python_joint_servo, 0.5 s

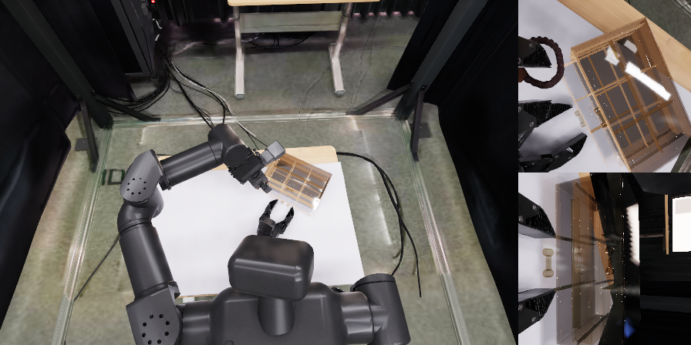R joints -2 -2 48 -89 -14 -3 -80, 431 -85 42, 82 -51 -26, -53 -85 0, 32. L joints -98 22 -95 -87 110 68 18, 468 -5 162, 16 -26 -95, -84 -54 0, 6. Camera -22 34 1206, 46 -2 -89, -5 -100 0
right.servo_j([-0.033, -0.042, 0.846, -1.545, -0.250, -0.060, -1.389])
right.gripper.move(0.032)
left.servo_j([-1.713, 0.393, -1.659, -1.514, 1.926, 1.183, 0.314])
left.gripper.move(0.006)

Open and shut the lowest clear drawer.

right.servo_j([0.033, -0.015, 0.916, -1.551, -0.189, -0.086, -1.452])
right.gripper.move(0.000)
left.servo_j([-1.638, 0.329, -1.680, -1.557, 2.044, 1.093, 0.509])
left.gripper.move(0.000)
